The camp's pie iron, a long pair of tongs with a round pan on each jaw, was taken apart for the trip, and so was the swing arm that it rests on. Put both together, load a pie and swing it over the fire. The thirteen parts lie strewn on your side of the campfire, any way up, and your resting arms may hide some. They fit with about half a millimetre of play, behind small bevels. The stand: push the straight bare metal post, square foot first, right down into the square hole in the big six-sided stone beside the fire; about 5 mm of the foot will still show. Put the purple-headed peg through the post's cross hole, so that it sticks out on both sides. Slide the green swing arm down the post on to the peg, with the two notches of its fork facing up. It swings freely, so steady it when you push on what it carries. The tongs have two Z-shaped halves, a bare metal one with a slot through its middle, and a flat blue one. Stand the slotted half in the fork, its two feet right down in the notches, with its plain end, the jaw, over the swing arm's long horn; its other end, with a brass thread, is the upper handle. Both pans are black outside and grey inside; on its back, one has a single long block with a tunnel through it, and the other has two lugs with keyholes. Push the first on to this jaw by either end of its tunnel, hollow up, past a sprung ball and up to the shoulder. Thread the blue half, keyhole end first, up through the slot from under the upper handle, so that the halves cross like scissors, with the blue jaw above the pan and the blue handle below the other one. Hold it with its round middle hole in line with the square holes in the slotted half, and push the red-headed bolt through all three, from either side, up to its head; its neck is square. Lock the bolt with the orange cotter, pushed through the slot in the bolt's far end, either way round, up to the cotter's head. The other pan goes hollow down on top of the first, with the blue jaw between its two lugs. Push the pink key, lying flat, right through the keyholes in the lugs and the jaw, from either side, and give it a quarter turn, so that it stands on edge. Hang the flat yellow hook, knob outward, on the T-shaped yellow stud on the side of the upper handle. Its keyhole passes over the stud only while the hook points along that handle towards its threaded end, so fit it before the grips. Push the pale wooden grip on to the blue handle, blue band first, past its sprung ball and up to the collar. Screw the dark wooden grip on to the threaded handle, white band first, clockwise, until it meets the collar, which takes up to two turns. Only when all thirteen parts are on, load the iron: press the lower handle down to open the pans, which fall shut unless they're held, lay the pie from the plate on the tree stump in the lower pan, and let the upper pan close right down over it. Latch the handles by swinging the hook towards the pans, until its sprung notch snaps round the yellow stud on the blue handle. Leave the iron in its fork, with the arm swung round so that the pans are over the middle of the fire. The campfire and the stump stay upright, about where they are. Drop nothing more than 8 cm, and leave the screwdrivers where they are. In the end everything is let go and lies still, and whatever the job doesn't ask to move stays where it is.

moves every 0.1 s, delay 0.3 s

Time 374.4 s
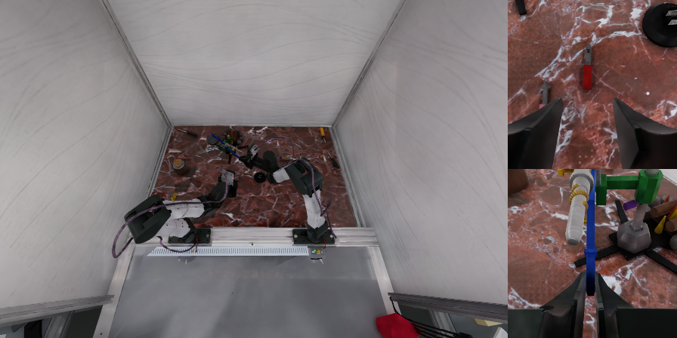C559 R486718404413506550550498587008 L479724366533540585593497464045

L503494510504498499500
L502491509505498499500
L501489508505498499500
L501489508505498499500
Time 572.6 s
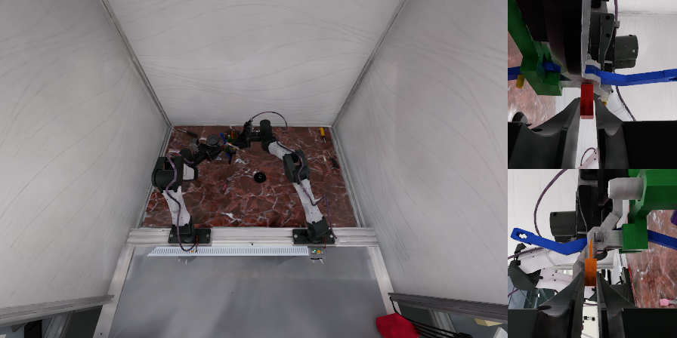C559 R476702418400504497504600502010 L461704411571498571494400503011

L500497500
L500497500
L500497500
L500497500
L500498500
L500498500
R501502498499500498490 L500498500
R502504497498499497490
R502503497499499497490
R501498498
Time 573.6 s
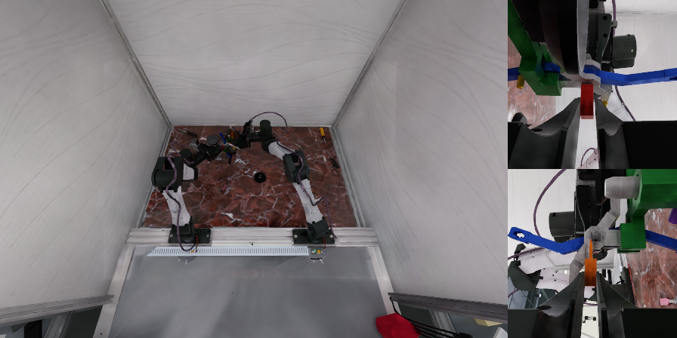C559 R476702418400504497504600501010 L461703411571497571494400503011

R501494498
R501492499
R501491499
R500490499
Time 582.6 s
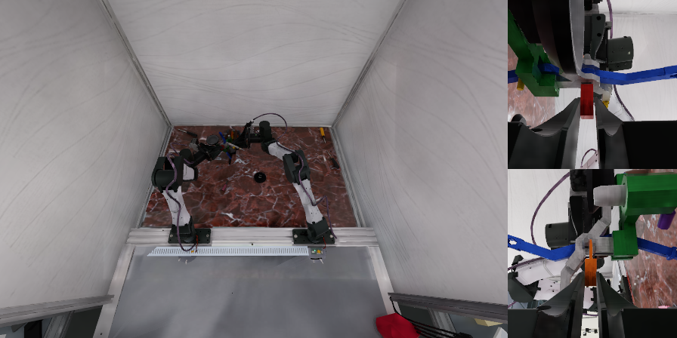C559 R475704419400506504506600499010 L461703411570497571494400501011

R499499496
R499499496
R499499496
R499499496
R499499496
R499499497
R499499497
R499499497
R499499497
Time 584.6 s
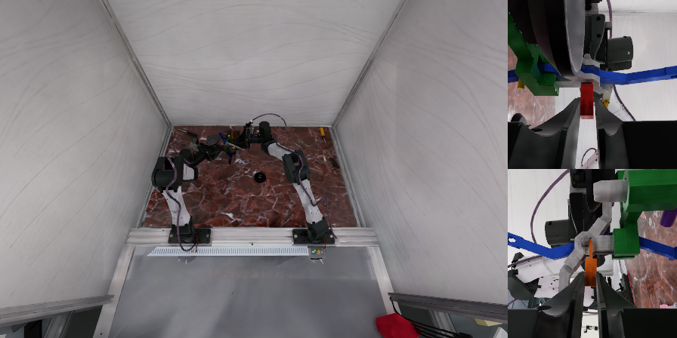C559 R475704417400505501505600499010 L461703411571497571494400501011

R507499498
R505502500
R504503502 L499498501
R504504502 L499498501
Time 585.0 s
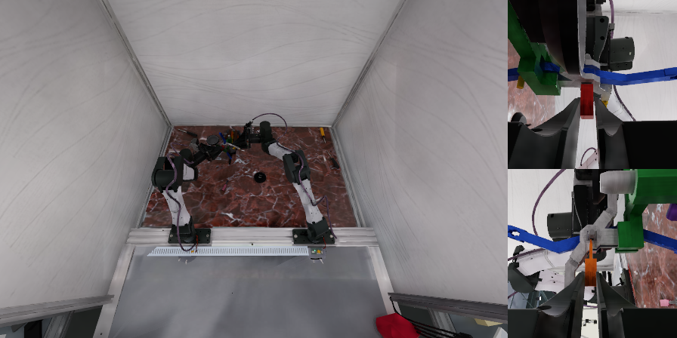C559 R476703417400504499504600501010 L461703411571497571494400503011

R504504502 L499498501
R504504502 L499498501
R504504502 L499498501
R504504502 L499498501
R504504502 L499498501
R503504502 L499498501
R502504502
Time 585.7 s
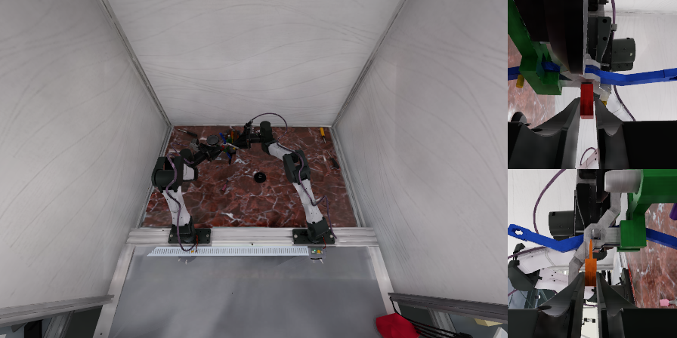C559 R476702417400503498503600501010 L461703411571498571494400503011

R500503502
R500503502
R500502502
R500501502
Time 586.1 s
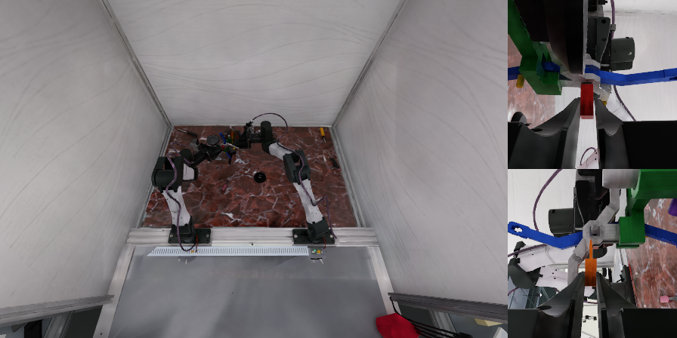C559 R477703416400504497504600500010 L461703411571498571494400503011

R499501502
R499501502
R499501502
R500501502
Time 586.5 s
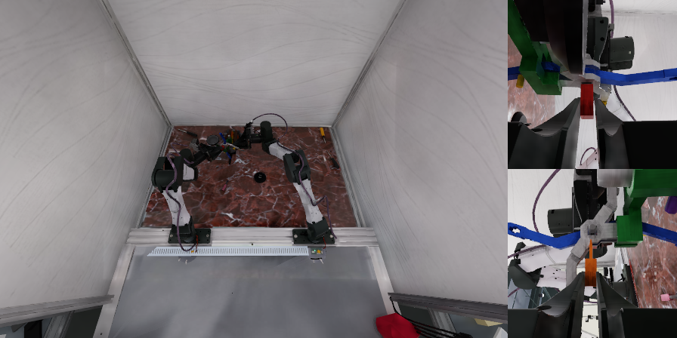C559 R477703416400504497504600499010 L461703411571498571494400503011

R500501502
R500502502
R499501501
R499501501
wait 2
R500502501
R500502501
R500502501
R500503501505501500490
R500503502511501501490
R500503502510501501490
R500503501507500500490
R500502500503500500490
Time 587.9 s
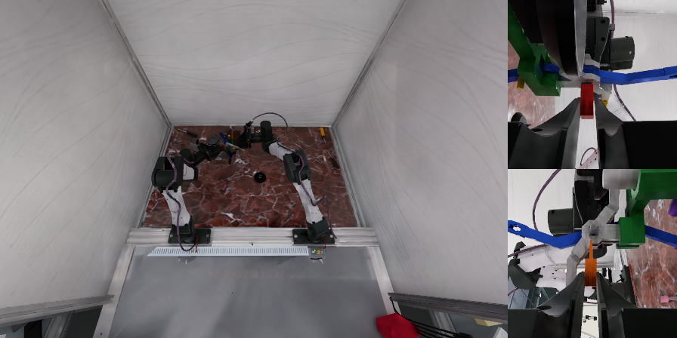C559 R477702417400504497504600502010 L461703411571497571494400503011

R500501500499500500490
hold
hold
hold
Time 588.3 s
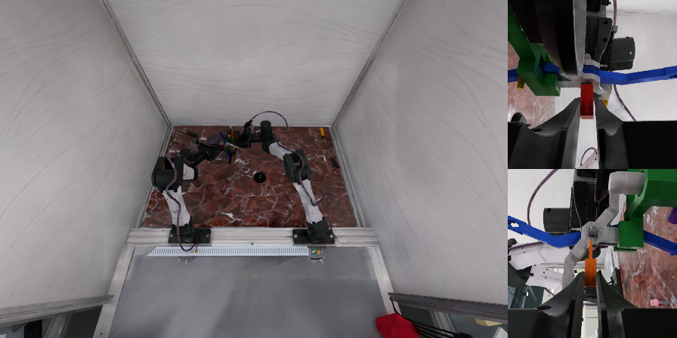C559 R477703417400504498503600509010 L461703411571497571494400502011

hold
hold
hold
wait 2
R500502500
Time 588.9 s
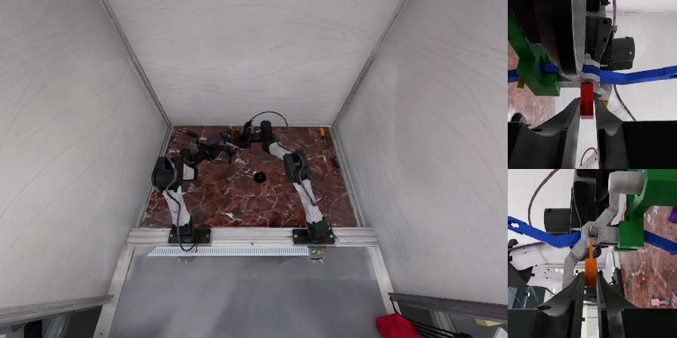C559 R477702417400504498504600507010 L461703411571497571494400502011

R500502500
R500502500
R500502500
R500502500
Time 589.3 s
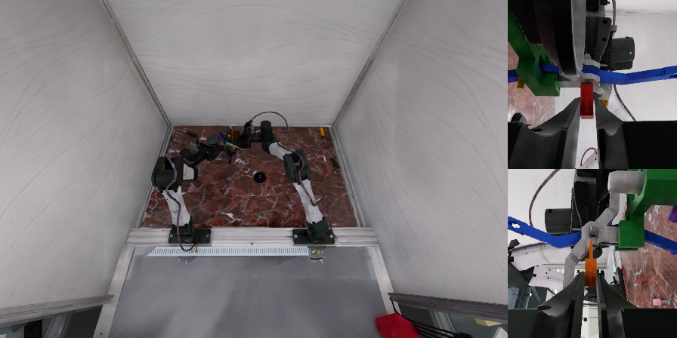C559 R476702417400504498503600507010 L461703411571497571494400502011

R500502500
R500502500
R500502500
R500502500
R500502500
R500502500
R500502500
R500502500
R500502500
R500502500
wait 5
R500500501504501500490
R500501502507501501490
R500501502507501501490
R500500501505501501490
R500501501502501500490
R500501501499501500490
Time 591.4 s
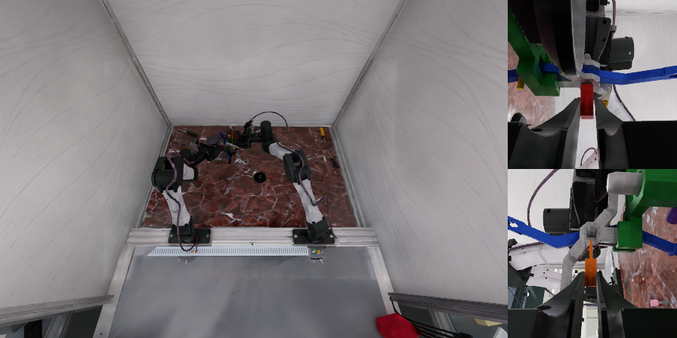C559 R476703417400503498503600509010 L461703411571497571494400502011

hold
hold
hold
hold
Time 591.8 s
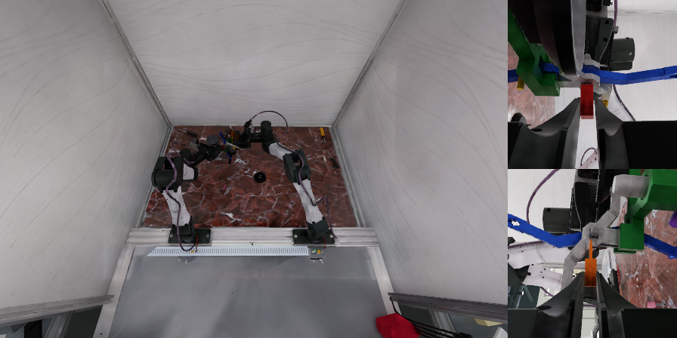C559 R476702417400503498502599512010 L461703411571497571494400502011

hold
hold
hold
R500502499
hold
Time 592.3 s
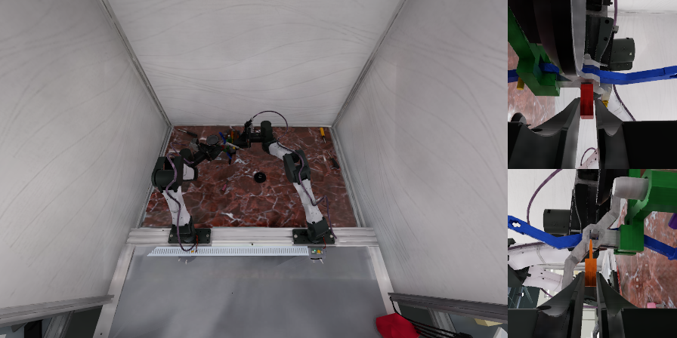C559 R476702418400503499503599512010 L461703411571497571494400502011

hold
hold
hold
hold
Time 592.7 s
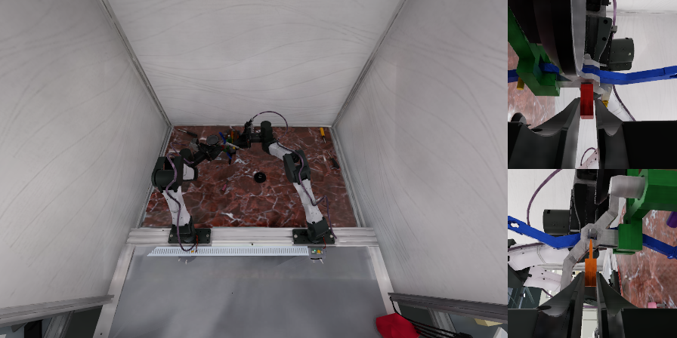C559 R476703417400503499503599510010 L461703411571497571494400502011

R500498500496500498490
R500497501492500497490
R500497500489500496490
R500497499488500496490
R500494499492500497490
R500491500495500498490
R500489500
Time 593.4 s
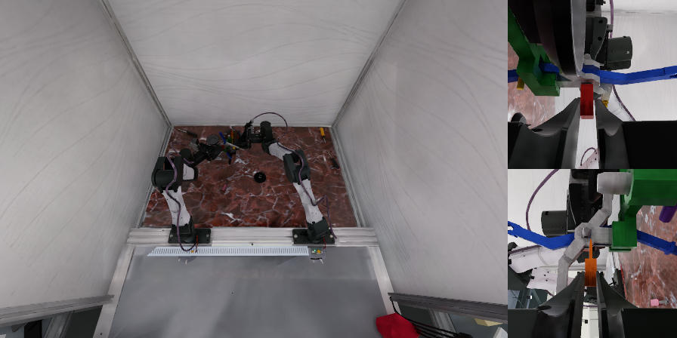C559 R477704417400505499505600504010 L461703411571497571494400502011

R500488500
R500486500
R500486500
R499486500
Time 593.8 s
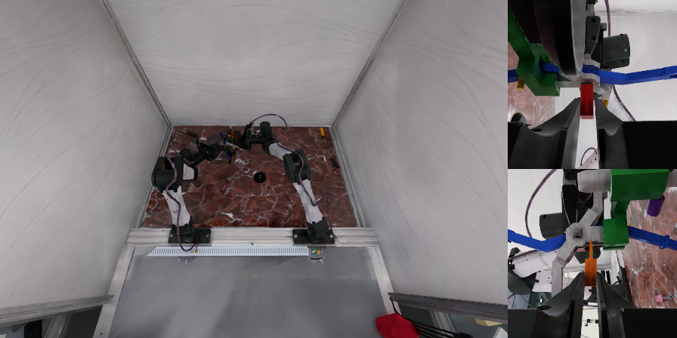C559 R477706417400508499508600498010 L461703411571497571494400502011

R499485500
R500486500503499502490
R500488500
R500490499
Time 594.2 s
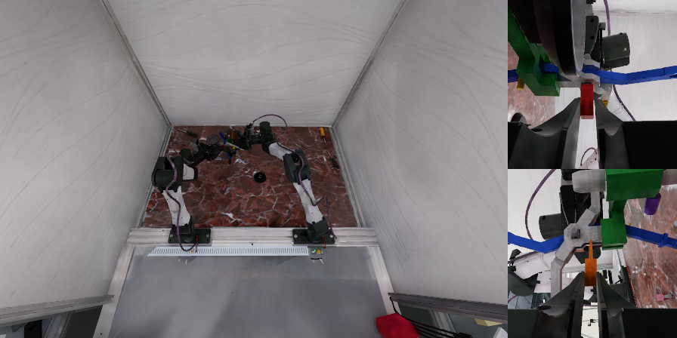C559 R477706417400508499509600496010 L461703411571497571494400502011

R500491499
R500493499
R501493499
R500493499
